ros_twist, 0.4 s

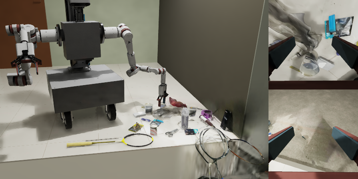R 723 -405 644, 77 -1 -64, -1 -100 1, 78. L 297 623 127, 0 -1 -100, 53 -85 1, 77. Base. Camera 1967 -372 977, -86 38 -34, 40 92 0

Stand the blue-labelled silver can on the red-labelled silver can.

right_twist: {linear: {x: 0.000, y: 0.000, z: 0.000}, angular: {x: 0.00, y: 0.00, z: 0.00}}
right_gripper: {position: 0.078}
left_twist: {linear: {x: -0.208, y: 0.169, z: 0.060}, angular: {x: 0.01, y: -0.01, z: 0.60}}
left_gripper: {position: 0.078}
cmd_vel: {linear: {x: 0.000, y: 0.000}, angular: {z: 0.000}}
